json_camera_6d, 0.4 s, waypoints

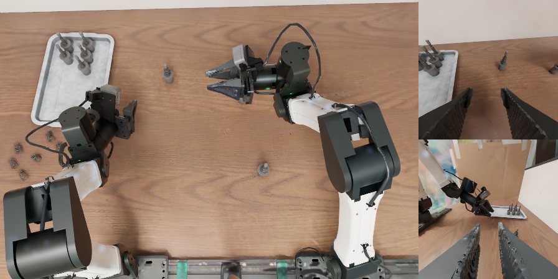R 6 -134 793, -100 7 0, -6 -95 32, 31. L -216 -93 885, 29 -68 67, 96 24 -17, 43. Camera 895, -3 -33 -94
{"right": {"position": [0.006, -0.134, 0.793], "rotation": [-0.026, -0.319, -0.947, -0.065, -0.945, 0.320], "gripper": 0.031}, "left": {"position": [-0.216, -0.093, 0.885], "rotation": [0.050, -0.693, -0.719, 0.957, 0.240, -0.165], "gripper": 0.043}}

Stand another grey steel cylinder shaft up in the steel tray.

{"right": {"position": [0.006, -0.134, 0.793], "rotation": [-0.026, -0.317, -0.948, -0.065, -0.946, 0.318], "gripper": 0.031}, "left": {"position": [-0.139, -0.155, 0.942], "rotation": [0.092, -0.579, -0.810, 0.913, 0.373, -0.163], "gripper": 0.045}}
